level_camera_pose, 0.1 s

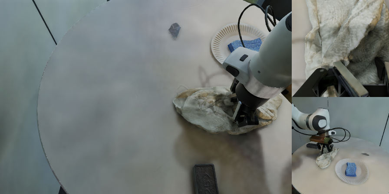R 251 591 250, 0 100 0, 1 0 -100, 54. Camera 616, 0 89 45, 100 0 0
R563648313500600500501500400054

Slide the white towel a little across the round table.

R562647314500600500501500400054
